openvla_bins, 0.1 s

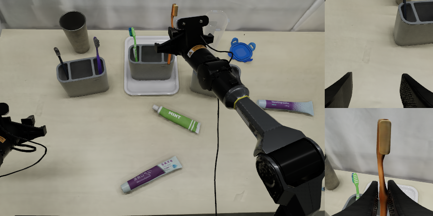R 33 -215 781, -39 -62 68, 92 -22 32, 10. L -365 33 720, -9 -36 93, 100 -6 8, 50. Camera 879, 5 -42 -90

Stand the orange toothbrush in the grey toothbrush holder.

128 121 134 134 132 132 0 128 128 128 128 128 128 129
